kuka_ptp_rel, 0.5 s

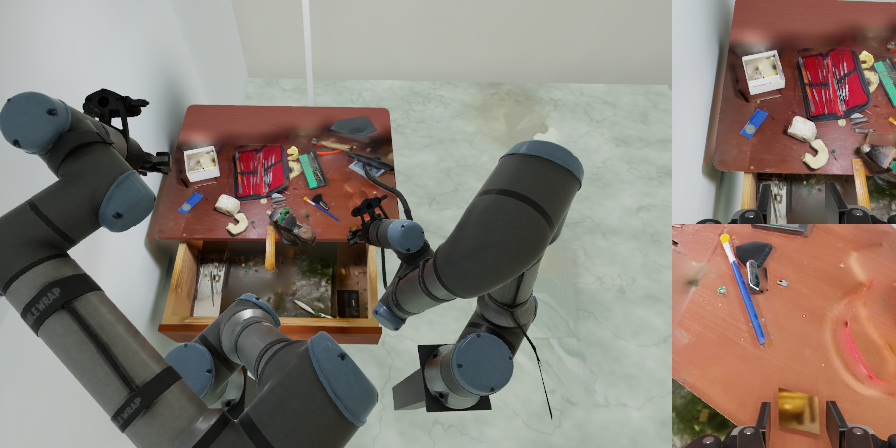R joints -39 -108 -150 22 79 16, 424 -86 15, 50 28 -82, 50 -86 0, 42. L joints -45 -54 -111 -87 71 41, 371 365 401, 45 -2 -89, 1 -100 2, 41. Camera -112 18 1021, 49 -3 -87, -4 -100 2

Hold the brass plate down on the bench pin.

R: PTP_REL {A1 0.01, A2 -0.05, A3 0.02, A4 -0.01, A5 0.00, A6 0.01}
R: GRIP(1.7)
L: GRIP(40.4)
